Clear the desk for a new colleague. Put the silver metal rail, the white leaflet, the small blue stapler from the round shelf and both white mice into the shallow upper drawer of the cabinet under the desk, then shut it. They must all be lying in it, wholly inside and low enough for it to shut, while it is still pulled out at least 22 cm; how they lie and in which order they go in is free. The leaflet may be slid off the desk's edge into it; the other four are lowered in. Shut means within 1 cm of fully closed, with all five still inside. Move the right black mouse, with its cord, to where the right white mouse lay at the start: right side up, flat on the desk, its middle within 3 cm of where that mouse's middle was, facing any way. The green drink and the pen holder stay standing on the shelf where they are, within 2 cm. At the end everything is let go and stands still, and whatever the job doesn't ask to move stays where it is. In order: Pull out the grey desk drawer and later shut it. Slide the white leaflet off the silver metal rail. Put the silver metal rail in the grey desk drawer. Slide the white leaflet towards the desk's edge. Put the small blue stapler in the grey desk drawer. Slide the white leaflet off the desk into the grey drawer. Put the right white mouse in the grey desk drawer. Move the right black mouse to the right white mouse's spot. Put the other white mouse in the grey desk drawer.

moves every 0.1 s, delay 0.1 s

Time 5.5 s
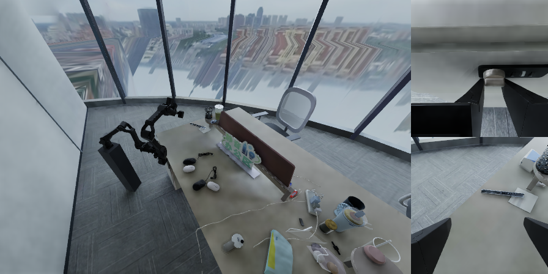C542 R433684529524567570594501467086 L373792507564567537550501413018

L466501480496500507500
L461501477495500510500
L457502476494500511500
L458502476494500510500
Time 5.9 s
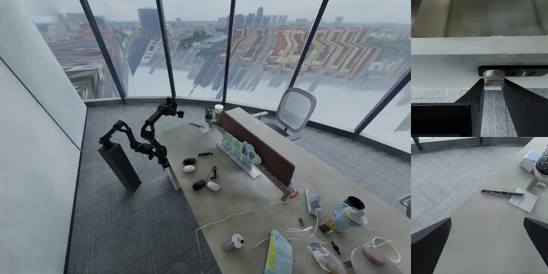C542 R433684529524567570594501467086 L358792499555577533550501414018

L457502475495501509500
L457501475495500508500
L457501475495500508500
L458501476496500508500
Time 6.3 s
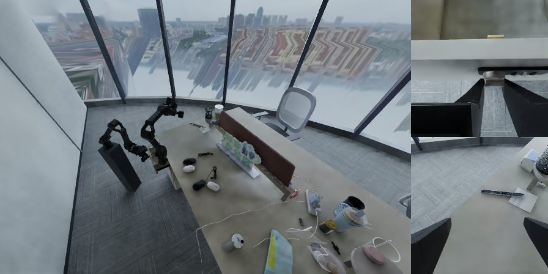C542 R433684529524567570594501467086 L341792489546584528550501414018

L458501475496500506500
L458501475497500505500
L458501475497500505500
L458501476497500505500
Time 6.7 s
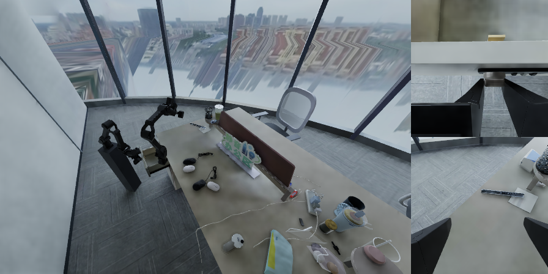C542 R433684529524567570594501467086 L322792478539589524551501414018

L459501476497501505500
L459501476497501504500
L464501479498500503500
L470501483499500503500
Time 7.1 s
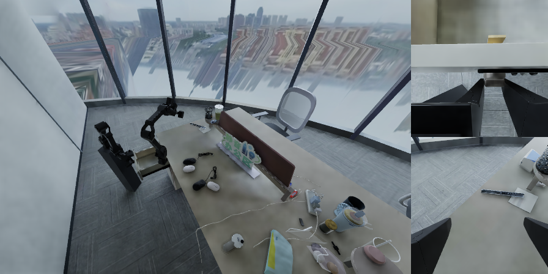C542 R433684529524567570594501467086 L309792470535591522550501413018

L482500488
L488500492
L494500496
L498500498
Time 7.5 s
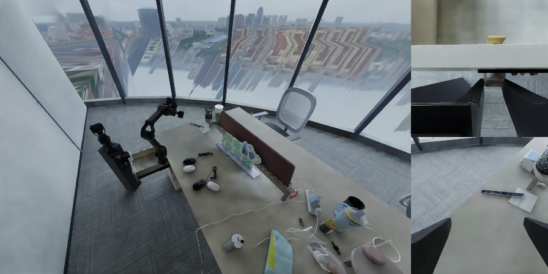C542 R433684529524567570594501467086 L303792467534592522550502414018

hold
hold
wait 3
R505505501500501500460
R509509502501503500460
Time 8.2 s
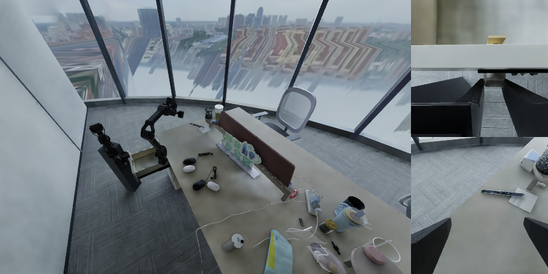C542 R433684529524567570594501466071 L303792467534592521550502414018

R521521504502506499460
R529530506502509498460
R540540508503511498482
R545544509504512498500
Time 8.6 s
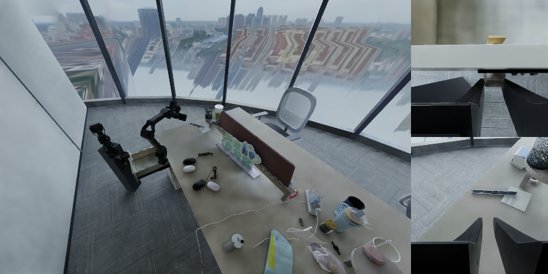C542 R444696531534564569590500456003 L303792467534592521550502414018

R548548510504512497506
R546547511504511497500
R546548513504510497500
R546547515504510497500
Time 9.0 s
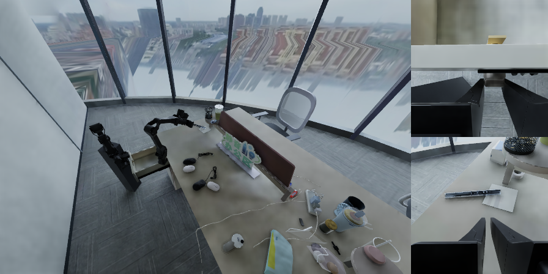C542 R463716535546559566582500443006 L303792467534592521550502414018

R544548518503508497500
R542547520503507497500
R535542522503505497500
R529535523504504497500
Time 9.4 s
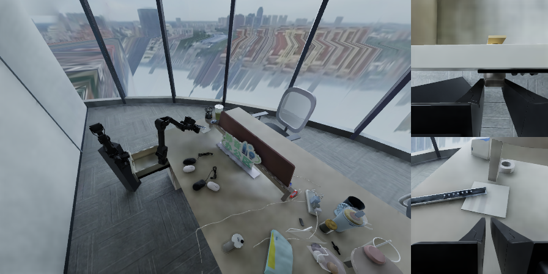C542 R480737543556554563575499434006 L303792467534592521550502414018

R518524518502502498500
R512514512
R506505506
R502501502
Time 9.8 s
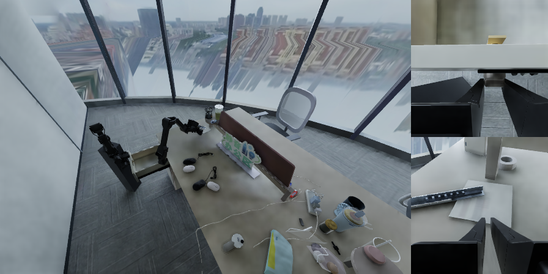C542 R484743547557553563574499433006 L303792467534592521550502414018

hold
hold
R505501505501500500500
R510502509502500499500
R520505516
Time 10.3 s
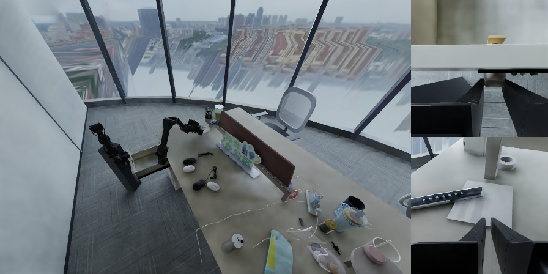C542 R487744549558551563574500433006 L303792467534592521550502414018

R526506521502500498500
R529508523
R528510523502500498500
R519511517
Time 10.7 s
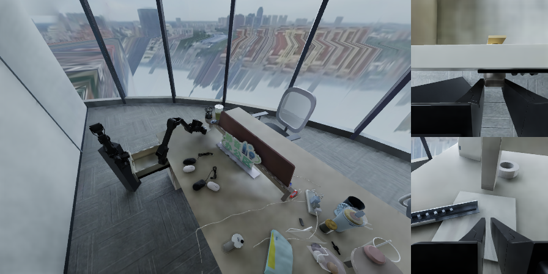C542 R497748557559549564574500433006 L303792467534592521550502414018

R510512510
R504511505
R502508503
R501504501
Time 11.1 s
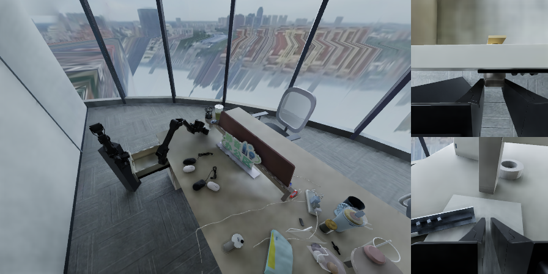C542 R500751560559547565574500433006 L303792467534592521550502414018

R500503500
R499503500
R499503499
R499503500
R499503500
R500502499
R500502499
R499502500
R498502499499499501500
R497502498
R494503496497500502500
